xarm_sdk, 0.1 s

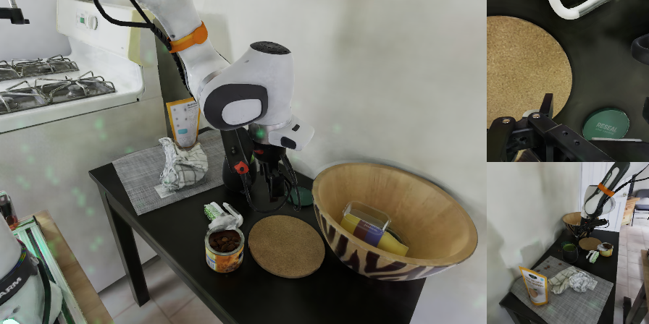R 524 -107 97, 17 4 -98, 55 83 13, 89. Camera 92 -423 513, 61 58 -54, 71 -70 5
arm.set_servo_cartesian([523.8, -107.0, 97.5, 172.6, 6.7, 145.6])
arm.set_gripper_position(850)

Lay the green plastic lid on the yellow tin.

arm.set_servo_cartesian([564.9, -108.5, 77.0, 176.0, 3.2, 140.4])
arm.set_gripper_position(847)
